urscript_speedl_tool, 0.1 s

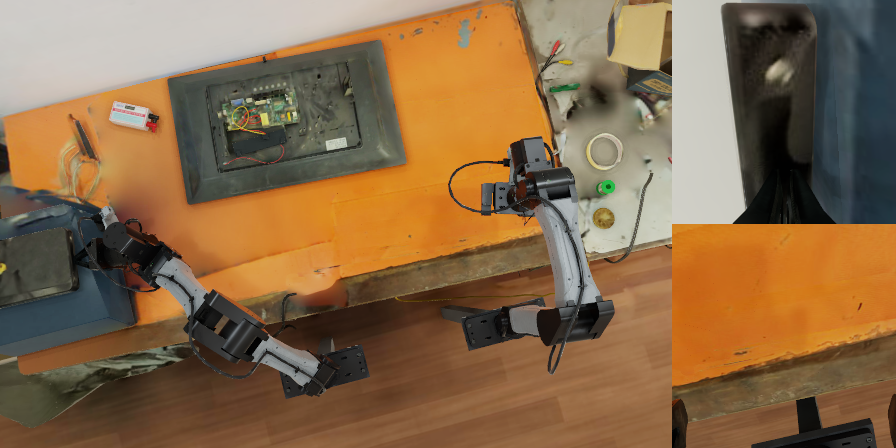R 378 1231 185, -1 100 0, 100 1 -3, 98. L -578 1282 68, -95 28 -12, 28 96 0, 6. Camera 1408, 0 99 11, 100 0 0

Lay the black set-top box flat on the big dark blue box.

speedl(in_tool([0.000, 0.000, 0.000, 0.00, 0.00, 0.00]), a=5) # right
rq_move(0) # right
speedl(in_tool([0.000, 0.000, 0.000, 0.02, -0.02, 0.02]), a=5) # left
rq_move(241) # left
